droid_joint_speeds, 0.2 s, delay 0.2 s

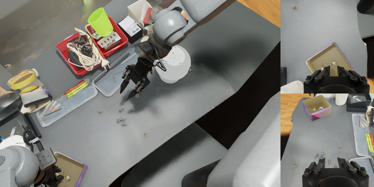R joints 35 52 -102 102 73 -15 -14, 432 18 121, 9 57 -81, 99 -14 1, 36. L joints -6 -20 57 -97 4 10 70, 401 353 108, -2 -10 -99, -96 26 0, 21. Camera 169 229 973, 25 -27 -93, -74 -67 0

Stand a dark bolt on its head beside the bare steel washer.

[-0.36, 0.21, -0.03, -0.36, -0.08, 0.19, 0.09, 0.88, 0.00, 0.00, 0.00, 0.00, 0.00, 0.00, 0.00, 0.76]
